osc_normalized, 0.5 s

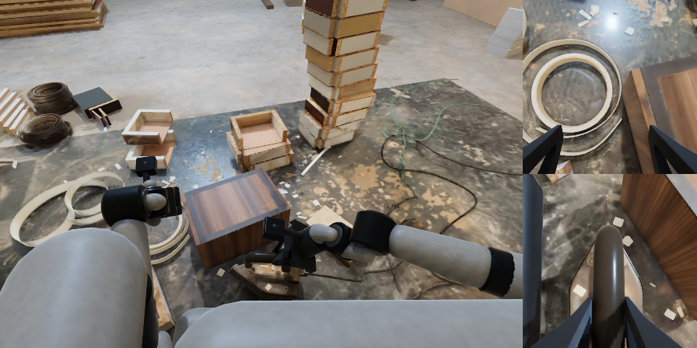R 345 27 164, 6 63 -78, 100 -8 1, 25. L 471 319 208, 61 12 -78, 19 -98 0, 68. Base. Camera 65 61 740, 69 0 -72, 0 -100 -1

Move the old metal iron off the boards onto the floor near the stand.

[-0.008, 0.366, -0.034, 0.012, -0.008, 0.045, 0.99, 0.000, 0.000, 0.000, 0.000, 0.000, 0.000, -0.55, 0.000, 0.000, 0.000]
